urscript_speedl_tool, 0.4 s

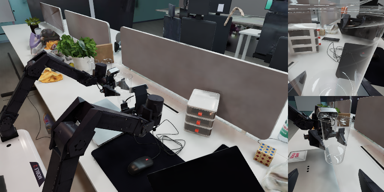R -49 441 689, -44 7 90, 90 -1 44, 86. L -108 476 824, 80 9 -59, -59 -4 -80, 75. Camera 641, 0 52 85, 100 0 0

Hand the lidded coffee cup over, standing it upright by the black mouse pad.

speedl(in_tool([0.005, 0.048, 0.105, 0.21, 0.00, 0.02]), a=5) # right
rq_move(0) # right
speedl(in_tool([0.001, 0.021, 0.026, -0.10, 0.01, 0.02]), a=5) # left
rq_move(55) # left
